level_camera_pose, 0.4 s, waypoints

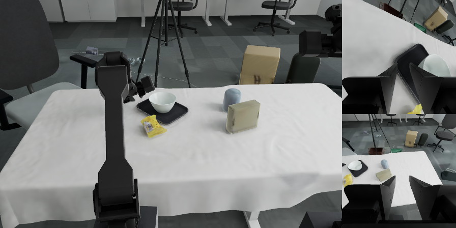R 412 245 656, 4 65 76, 100 -1 -4, 30. L -141 550 940, 21 76 61, 91 -38 16, 27. Camera 612, 0 56 83, 100 -1 0
R603561414504565576600499496030 L465637485521576561591462516027

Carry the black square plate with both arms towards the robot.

R585570448495563578600505501030 L463640486523575562592462513027
